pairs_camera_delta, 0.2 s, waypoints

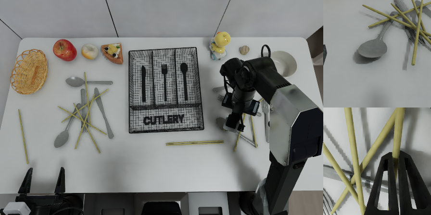R 271 20 701, 20 43 88, -88 -33 36, 3. L -340 189 570, -1 -92 38, 100 -4 -7, 92. Camera 699, 1 -27 -96

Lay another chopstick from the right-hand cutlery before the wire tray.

R: position x=+0 y=-2 z=-6 rotation rx=+0.1 ry=+0.0 rz=+0.0 grip=-3
